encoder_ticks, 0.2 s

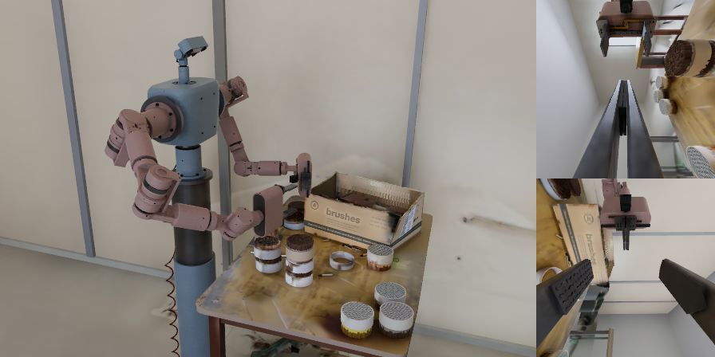R joints -31 45 1 -86 15 -34 -42, 472 -132 292, 32 95 1, 0 -1 100, 81. L joints 62 103 77 68 -72 -79 -4, 489 -16 293, 32 -95 1, 1 0 -100, 0. Camera 941 -1679 953, -32 88 -34, 94 34 0
1700,2565,2062,1067,2222,1665,1575,81,2749,3219,2919,2825,1230,1152,2005,0

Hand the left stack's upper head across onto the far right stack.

1700,2565,2062,1067,2222,1665,1575,82,2749,3217,2919,2827,1230,1150,2003,0
